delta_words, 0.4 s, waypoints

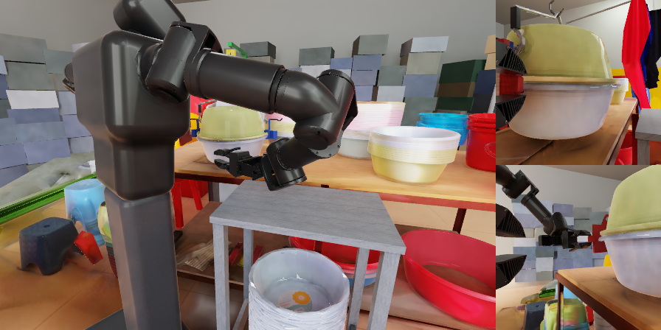R -110 225 883, -70 1 71, 0 100 -1, 19. L -365 204 1235, 100 -1 1, 1 100 3, 24. Camera 360, 0 28 96, 100 0 0

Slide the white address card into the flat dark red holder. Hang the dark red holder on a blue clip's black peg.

R right 0 tipaway 0 open 1 L right 19 down 11 near 3 tipleft 1 close 24
